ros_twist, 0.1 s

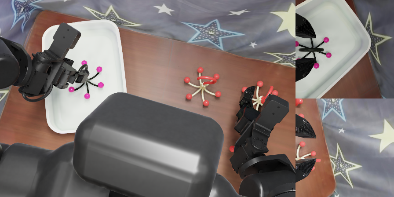R 337 -256 184, 78 -16 -61, -25 -97 -5, 41. L 301 267 160, 38 -12 -92, -34 -94 -1, 41. Camera 38 -6 1179, 21 5 -98, 23 -97 0

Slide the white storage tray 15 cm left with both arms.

right_twist: {linear: {x: -0.085, y: 0.224, z: -0.044}, angular: {x: 0.40, y: 0.32, z: 0.47}}
right_gripper: {position: 0.042}
left_twist: {linear: {x: -0.143, y: -0.009, z: -0.005}, angular: {x: 0.50, y: -0.04, z: -0.79}}
left_gripper: {position: 0.042}
